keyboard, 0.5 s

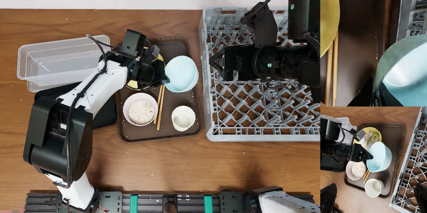R 156 447 264, -47 74 48, 88 35 33, 91. L 21 682 323, 67 73 13, 73 -68 5, 4. Camera 786, 0 95 32, 100 0 0

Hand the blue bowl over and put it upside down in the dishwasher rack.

R> a8 f10 w9 L> d13 r17 w7 i2 q5 l17 x4
